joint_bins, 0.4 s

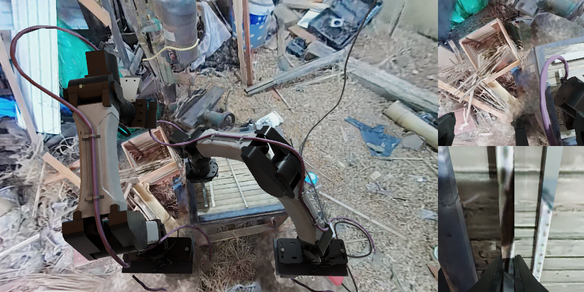R joints 55 126 91 -55 -1 45, 231 107 29, -2 1 -100, 17 -98 -1, 7. L joints 12 75 91 -79 6 11, 279 271 315, 46 -1 -89, -1 -100 0, 90. Camera -152 38 869, 53 1 -85, 1 -100 -1

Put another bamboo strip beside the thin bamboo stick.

128 131 129 129 128 128 0 128 128 128 128 128 128 255
